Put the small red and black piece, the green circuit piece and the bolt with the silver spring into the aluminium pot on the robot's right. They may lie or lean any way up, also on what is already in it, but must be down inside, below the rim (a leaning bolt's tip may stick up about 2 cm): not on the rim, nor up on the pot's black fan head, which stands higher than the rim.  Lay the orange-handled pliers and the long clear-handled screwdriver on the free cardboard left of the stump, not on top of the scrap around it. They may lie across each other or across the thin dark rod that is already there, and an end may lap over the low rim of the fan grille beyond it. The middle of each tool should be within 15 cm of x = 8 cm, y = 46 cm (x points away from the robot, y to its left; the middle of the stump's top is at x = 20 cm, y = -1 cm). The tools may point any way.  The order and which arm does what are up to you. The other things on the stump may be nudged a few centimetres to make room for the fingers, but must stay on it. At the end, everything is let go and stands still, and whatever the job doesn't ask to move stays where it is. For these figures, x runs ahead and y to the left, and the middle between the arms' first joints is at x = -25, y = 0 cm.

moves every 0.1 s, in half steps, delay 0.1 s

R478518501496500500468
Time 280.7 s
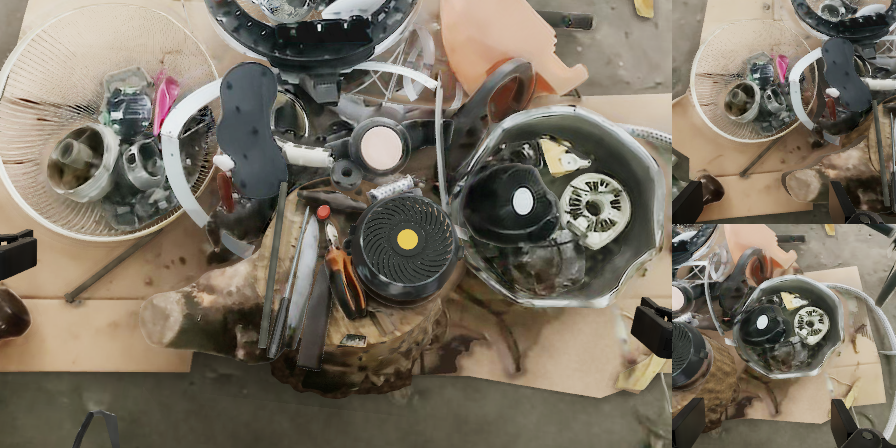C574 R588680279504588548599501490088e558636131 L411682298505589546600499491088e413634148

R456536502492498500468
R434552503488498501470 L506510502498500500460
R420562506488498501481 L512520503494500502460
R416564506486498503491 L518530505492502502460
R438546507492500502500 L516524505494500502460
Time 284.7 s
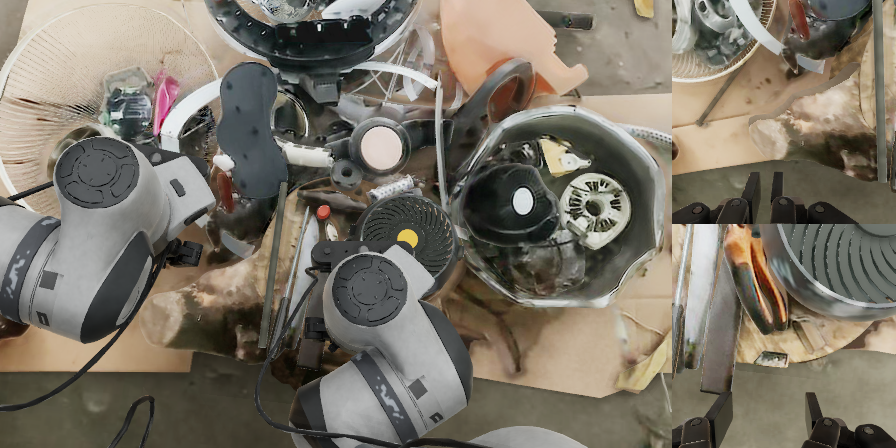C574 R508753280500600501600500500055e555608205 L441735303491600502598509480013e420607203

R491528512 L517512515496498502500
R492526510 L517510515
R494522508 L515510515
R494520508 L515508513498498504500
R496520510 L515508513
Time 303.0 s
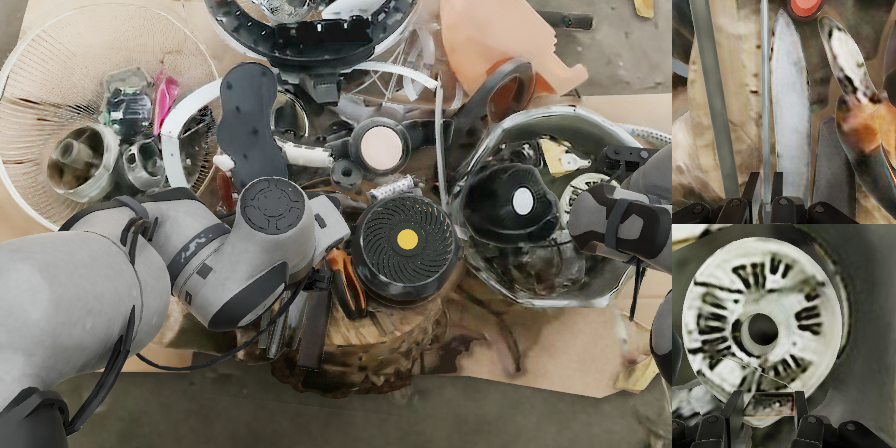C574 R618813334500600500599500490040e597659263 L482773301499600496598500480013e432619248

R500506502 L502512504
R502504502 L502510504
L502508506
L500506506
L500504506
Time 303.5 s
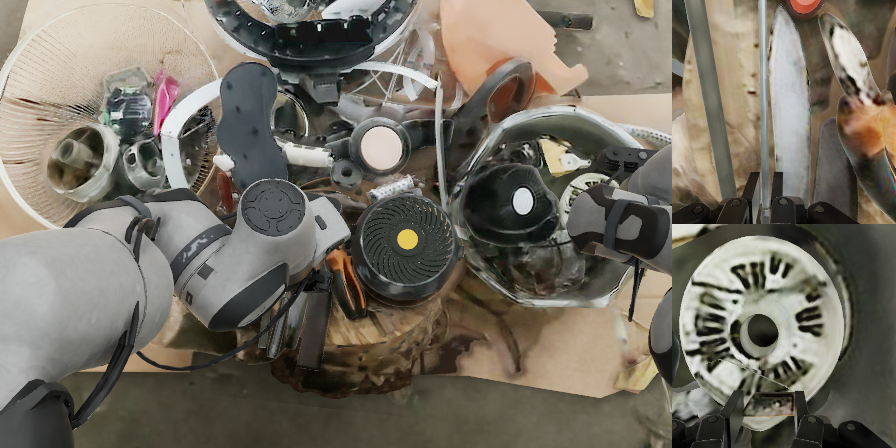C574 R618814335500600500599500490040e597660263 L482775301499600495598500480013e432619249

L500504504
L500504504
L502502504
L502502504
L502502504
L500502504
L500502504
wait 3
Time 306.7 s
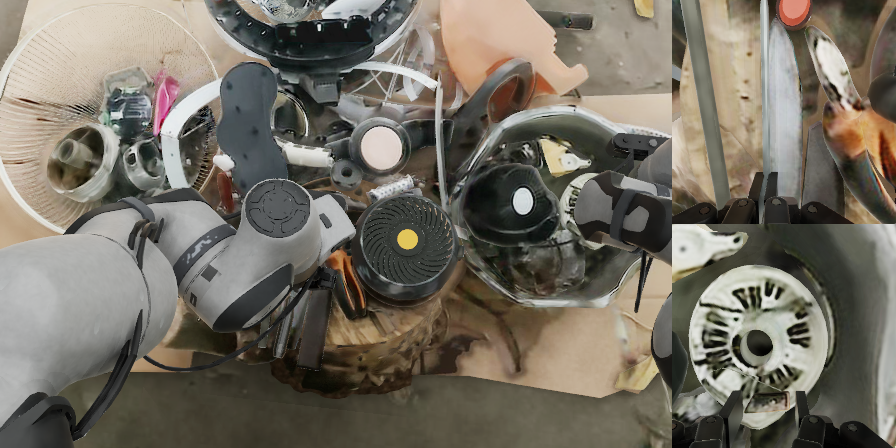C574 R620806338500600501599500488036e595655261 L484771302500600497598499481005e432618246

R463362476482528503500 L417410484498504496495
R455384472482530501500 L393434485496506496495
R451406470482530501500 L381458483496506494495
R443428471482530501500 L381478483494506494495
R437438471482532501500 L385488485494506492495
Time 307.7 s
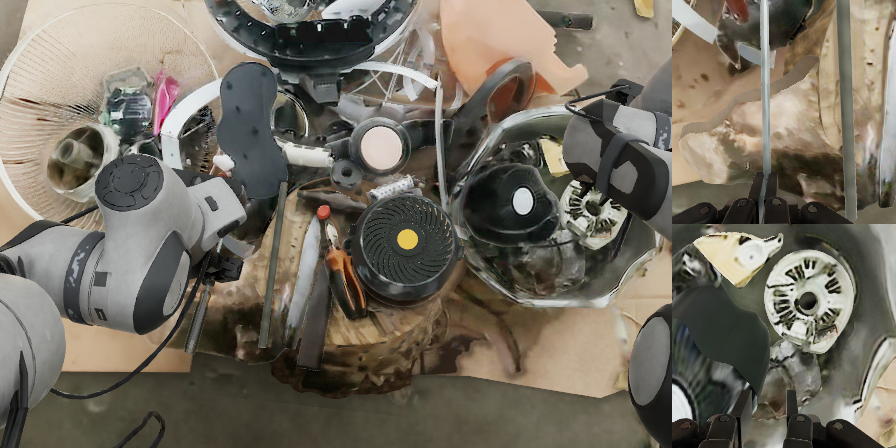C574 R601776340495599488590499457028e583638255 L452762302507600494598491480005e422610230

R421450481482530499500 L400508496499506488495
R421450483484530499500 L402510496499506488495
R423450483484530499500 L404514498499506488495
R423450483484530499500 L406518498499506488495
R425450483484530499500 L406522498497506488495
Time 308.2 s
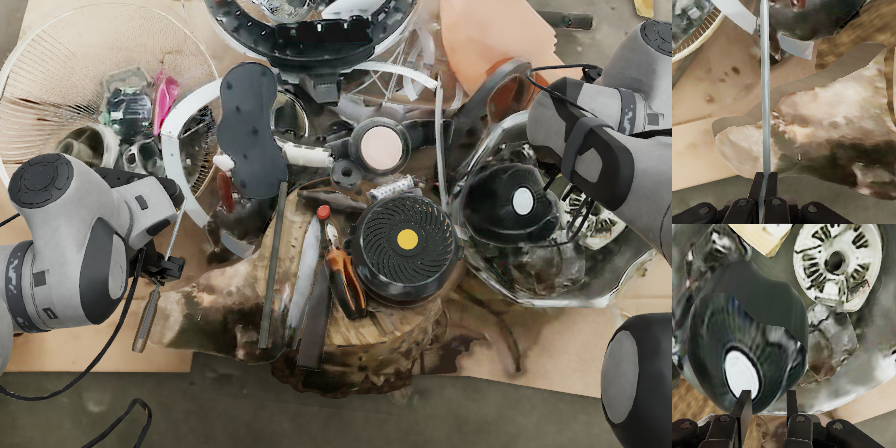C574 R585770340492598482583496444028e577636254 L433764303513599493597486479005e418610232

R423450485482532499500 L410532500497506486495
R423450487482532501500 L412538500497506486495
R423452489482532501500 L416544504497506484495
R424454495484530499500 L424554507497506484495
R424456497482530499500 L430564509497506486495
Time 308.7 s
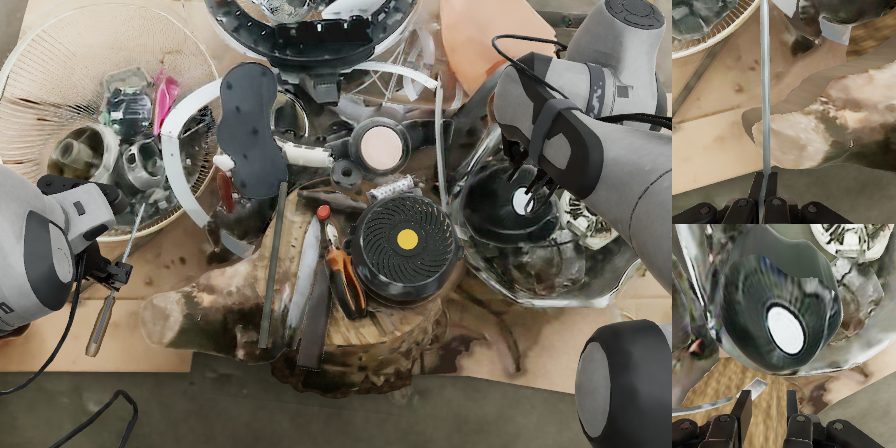C574 R569763340487596477572493431028e572635254 L416770301518598491596480478005e413612238

R422456501482530499500 L434572511497506486495
R420460508482530499500 L446584510497506486495
R423466515482530501500 L454592510497506484495
R423472519482530501500 L460596510499506484495
R423478525482532501500 L468598509499504486495
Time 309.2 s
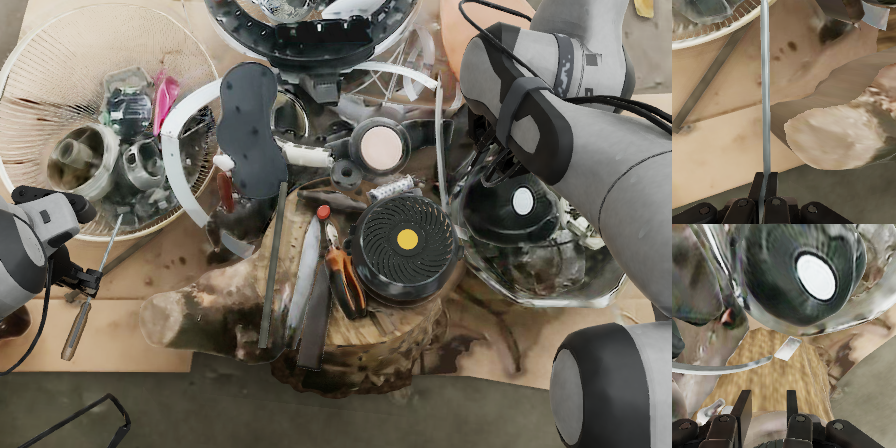C574 R554756343482595473560488421028e567636255 L404783301523597488594475477005e406619251

R421482532482532499500 L476598511501504488495
R431484529482530499500 L489584513502504490495
R437490529482528499500 L499582514502504490495
R447496524484526499500 L505574516504502490495
R455498520484524499500 L507566516504502492495
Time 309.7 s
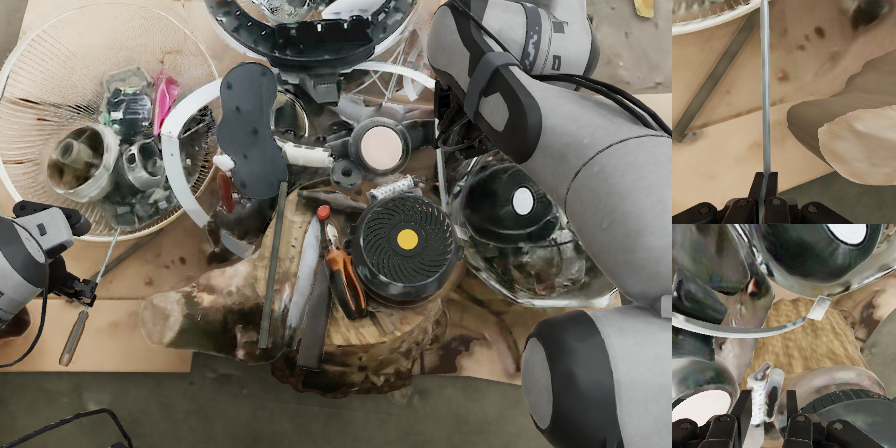C574 R539753349477592470547483413028e563641259 L398799300525596486593472476005e399630264

R465500516486520499500 L507554514504502492495
R474504507488514499500 L507546514504502492495
R482508499490510498500 L507536514504502492495
R488510495492508498500 L507530514504500492495
R492510490492506500500 L507524512504500492495
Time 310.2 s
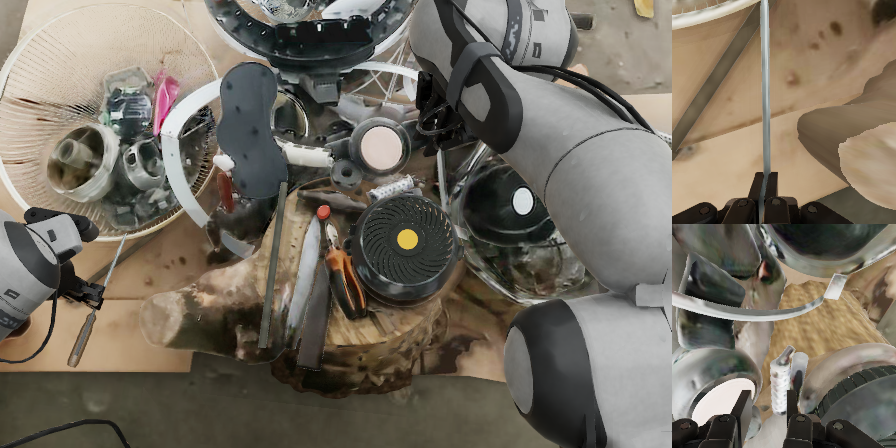C574 R533755352474591468540480411028e562646262 L398809300526596485593471476005e395639270

R492508492492506500500 L509522512506502494495
R494508494494506498500 L509520512506502494495
R492508494494506498500 L510520510506502494495
R492506494494506498500 L508516510504500492495
R496504496496506498500 L508510510504500492495
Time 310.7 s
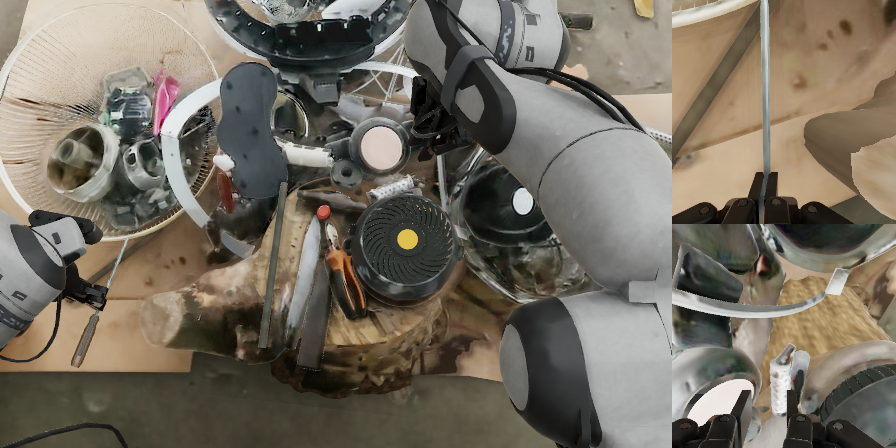C574 R531757351474591467540479411028e561647263 L398813300525596486593472476005e394642273

R498500498496506498500 L506504510504500492495
R500498500496506498500 L508500510504502492495
R502498500496506498500 L508498510504502492495
R502498500496506498500 L510498510504502492495
R502498498496506498500 L510498510504502492495
R502498498496506498500 L510498508504502492495
R502496498496506498500 L510498508504502492495
R502496498496506498500 L510496508504500494495
R502496498496506498500 L510496508504500494495
R502496498496506498500 L510496508504500494495
R502496498496506498500 L510496508504500494495
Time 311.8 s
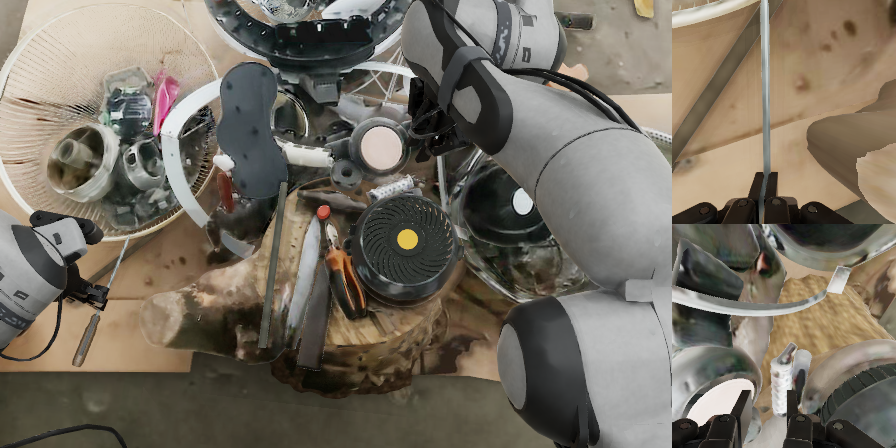C574 R530758351474591467540479411028e561648263 L398814301526596486593472476005e393644273

R502498498496504498500 L508496508504500494495
R502498496 L506498506504502494495
R504498496 L502498504
R506498496
R508498496
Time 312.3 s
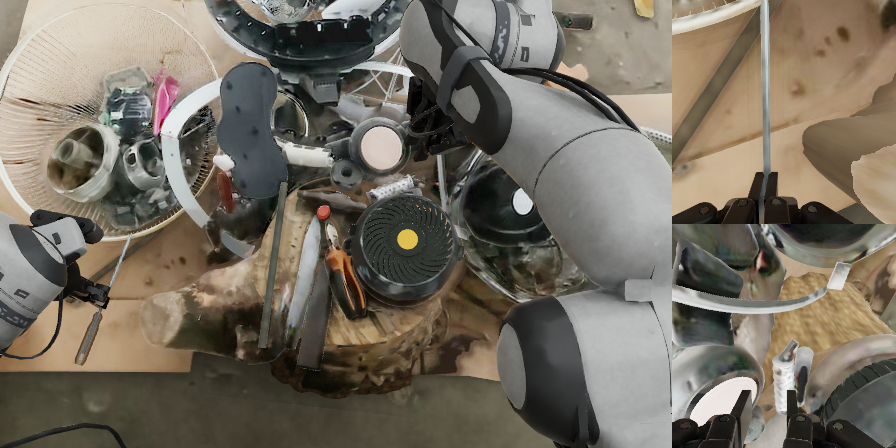C574 R530758351474591467538478410028e561648263 L399814302528595487592470475005e392644273

R508498494
R508498494
R508498494
R506498494
R506498494
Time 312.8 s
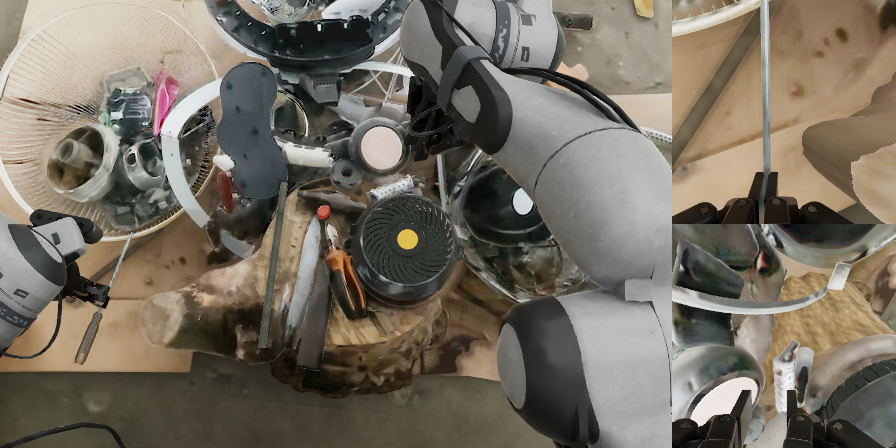C574 R530758351474591467538478410028e561648263 L399814302528595488592470475005e392644273

R506498494
R508498496
R508498498
R506500498
R504500498
hold
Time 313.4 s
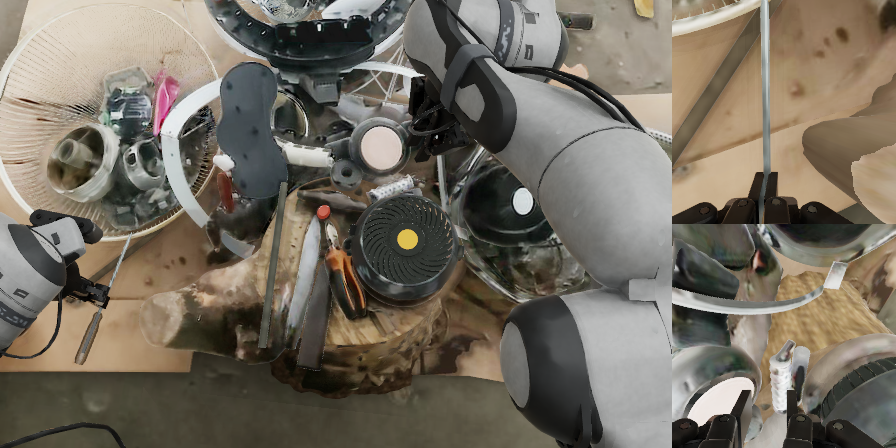C574 R530757350473590466538477410028e561648264 L399814302528595488592470475005e392644273

hold
hold
hold
hold
hold
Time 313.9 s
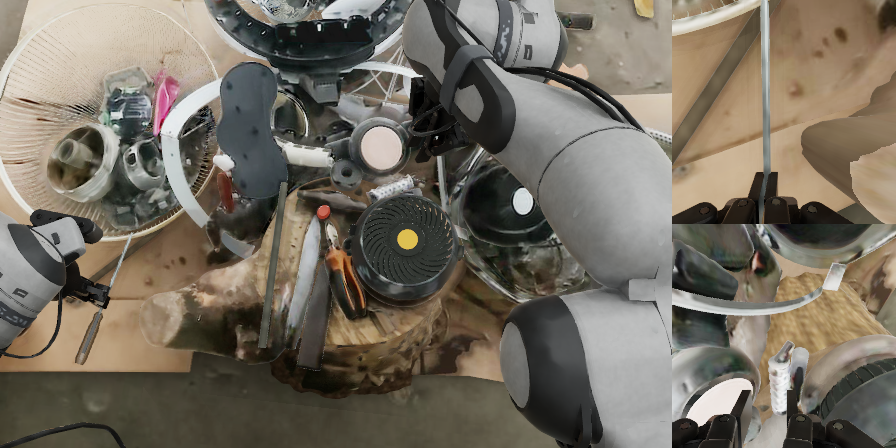C574 R530757350474590466538477410028e561648264 L399814302529595488592469475005e391644273

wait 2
R498514492500502500500 L504512490
R497530484 L505524480
R495544478500504500500 L505532480
R495552474502506500500 L503538486
R493550478504506502500 L498536496
R489542480504504502500 L496532504
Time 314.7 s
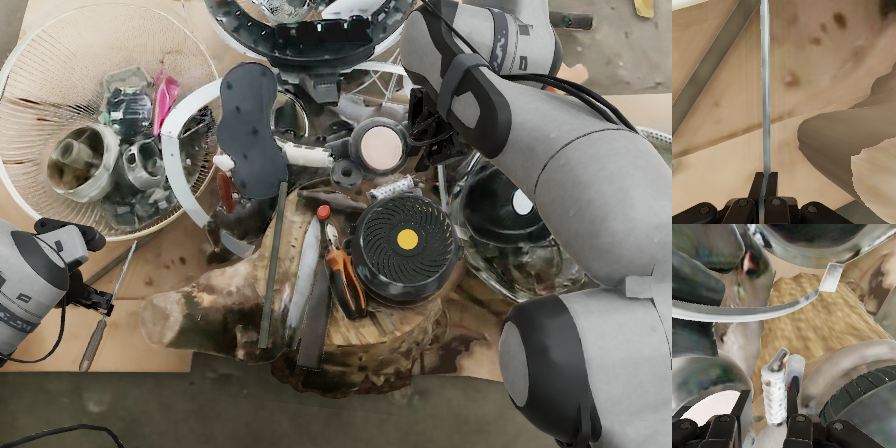C574 R530763348474590464537475411028e561649264 L400817299530594486591467475005e390646274

R487532487504504502500 L496528506
R488526491504504502500 L496526508
R490522492504504502500 L496524506
R490520494504504502500 L496522506
R490520494504504502500 L496520506
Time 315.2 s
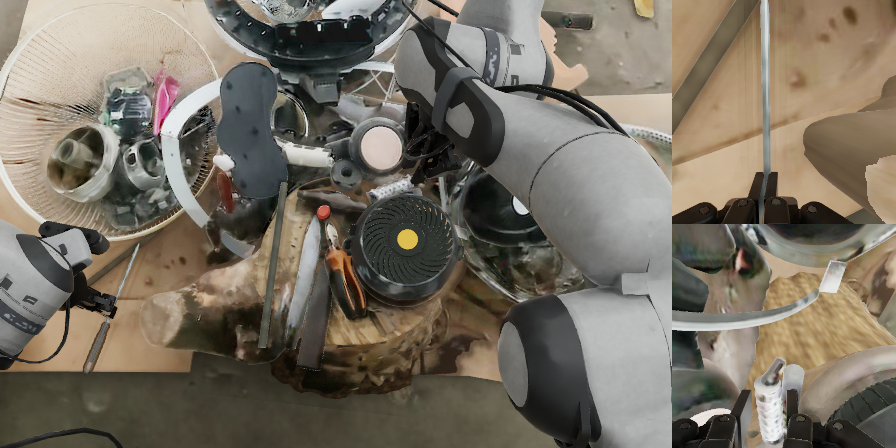C574 R529768345474590464537475410028e561649264 L400821299530594486591467475005e389650276

R490518494504504502500 L496518506
R490518494504504502500 L496516506
R490518496504504502500 L494516504
R488516497504502502500 L494514504
R488516497504502502500 L494514504
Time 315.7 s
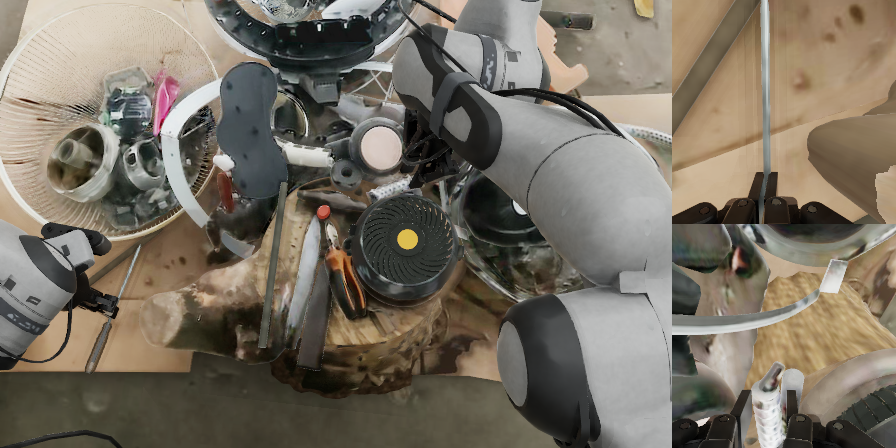C574 R529770344474590464537475410028e561649264 L401823299530594486591467475005e388652277

R490514498504502502500 L496512504
R490514498506504502500 L496510504
R492512498506504502500 L496508504
R492510498504504502500 L496506506
R492506498 L494506506
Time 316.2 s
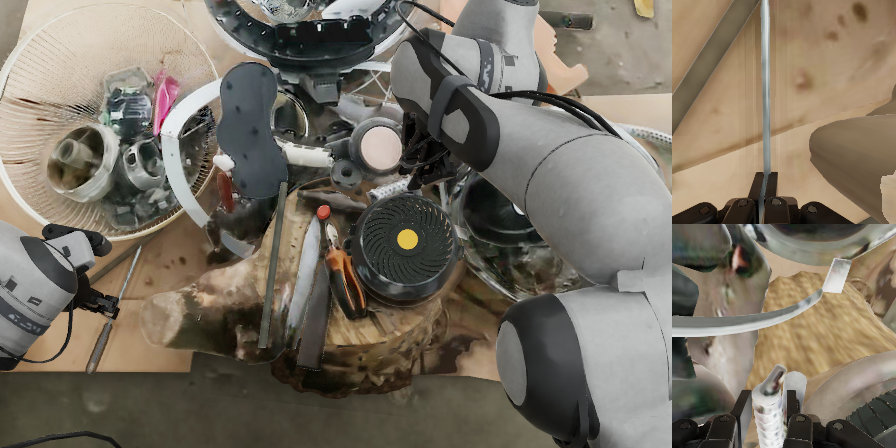C574 R529771344474590465536475410028e561650264 L401824299530594486591467475005e388653277

R492506498 L496506504
R492506498 L496504504
R492506498 L496504504
R492506498 L496504504
R492506498 L496504504
R494504498 L496504504
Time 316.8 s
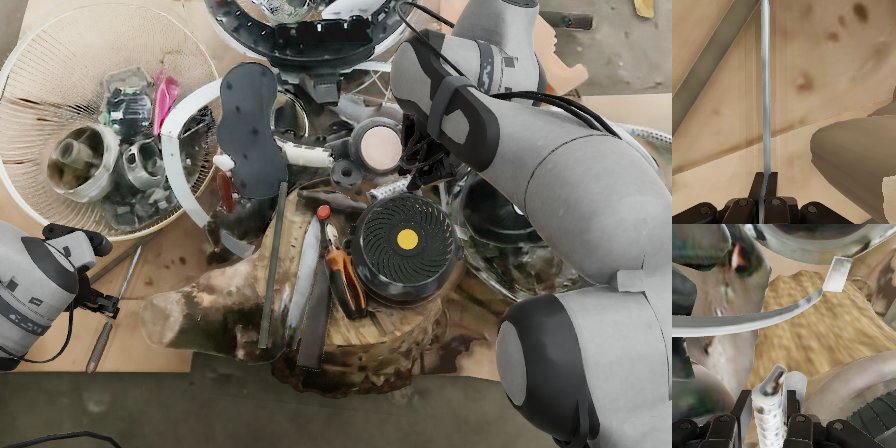C574 R528772344474590465536475410028e561650264 L400825299530594486591468475005e388653277

R496502500 L496504502
hold
hold
R504498498
R504498498
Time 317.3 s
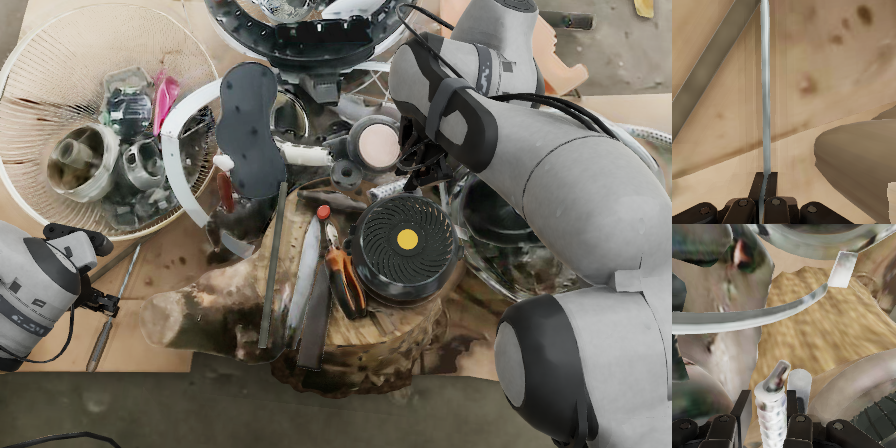C574 R527772344473590466535476409028e560649264 L400825299529595488592469474005e388654277

R504498498
R504498498
R504498498
R504498498
R502498498
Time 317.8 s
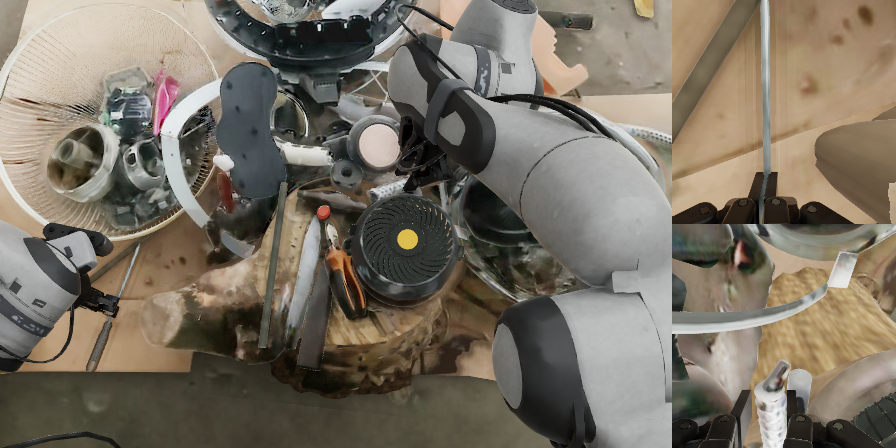C574 R527772344473590467535477409028e560649264 L400825299529595488592469474005e387654277

hold
hold
hold
R500498498500498500472 L500498498498498500514
R500498498500498500472 L500498498498498500512
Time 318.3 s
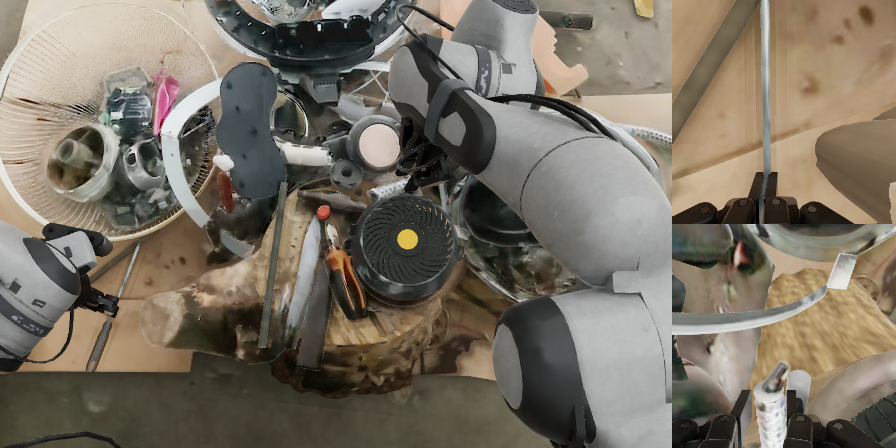C574 R527772344473590467535477409027e560649264 L400825299529595488592469475005e387654277

R500498498500500500474 L500498498498500500512
R500498500500500500477
R500498500500500500478
R500498500500500500478 L504498500
L504498500
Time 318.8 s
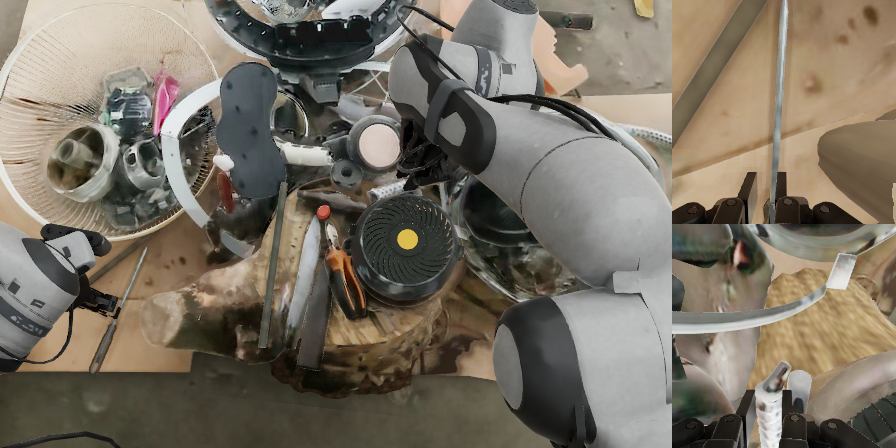C574 R527772344473590466536477409022e560649264 L399825299528595488592469476017e387654277

L504498500
L504498500
L504498500
hold
R504478508 L498470500
R507456514 L496442500
R513434517 L498398504498498498517
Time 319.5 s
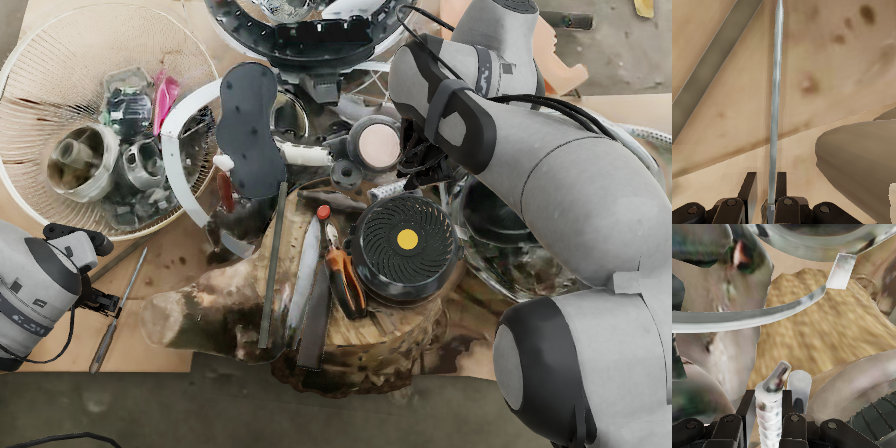C574 R528772344473590467536477409022e560648263 L400825300528595487592469475017e389652277

R517420519 L502360504498494500517
R533414523 L522338505496490500516
R549414524498504500490 L540330502494488502506
R569432517498506500490 L556348500492486502500
R584448506498508500490 L564372497490486502500
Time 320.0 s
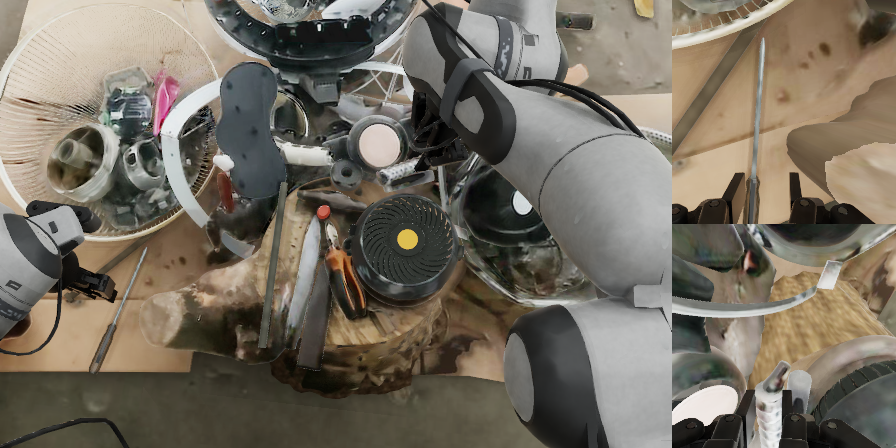C574 R532758347473591469535479409022e562644261 L402804304529595487593469480035e396637269

R592462498498508502490 L564394495490484502500
R568478493498506502490 L542428492494488502500
R563494479 L540436494494488502500
R563508467496504502490 L542436496494488502500
R570516459498506502490 L550430502492486502500
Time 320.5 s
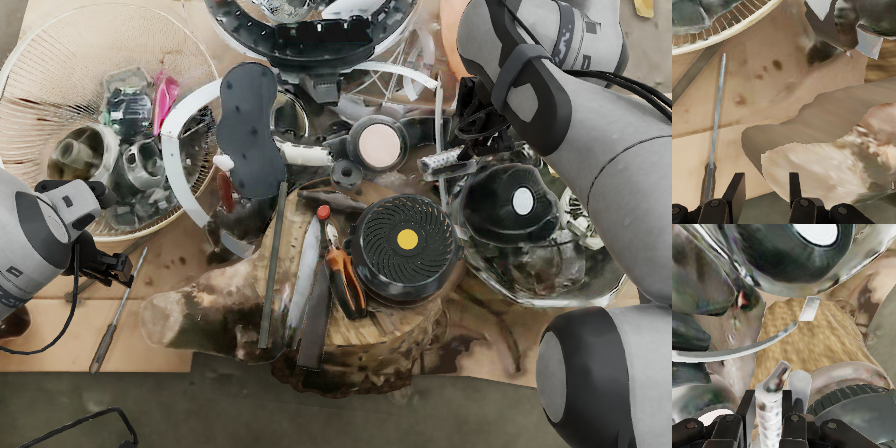C574 R547753348472591471531480407022e567640258 L414788306530594486594469489035e406624259

R557514467 L540442502494490502500
R561518471502506502490 L542438504494490502500
R563520473502506502490 L546434504494490500500
R571526471502506502490 L552428506494488500500
R555520478502506502490 L538442504496490502500
